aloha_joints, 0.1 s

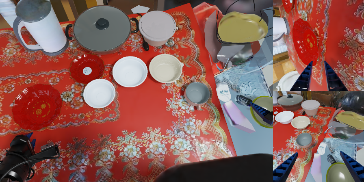R joints 18 -37 -43 -117 97 -70 48, 337 -411 234, 73 31 -61, 40 -92 2, 101. L joints 22 31 14 -115 -140 -44 3, 340 419 86, 71 1 -70, -70 -7 -71, 27. Camera 141 47 884, 39 -5 -92, -13 -99 0
[0.386, 0.538, 0.240, -2.013, -2.439, -0.775, 0.060, 0.26, 0.308, -0.650, -0.752, -2.050, 1.699, -1.227, 0.844, 1.00]

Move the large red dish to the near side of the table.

[0.374, 0.523, 0.218, -2.002, -2.494, -0.757, 0.079, 0.26, 0.308, -0.650, -0.752, -2.050, 1.699, -1.227, 0.844, 1.00]
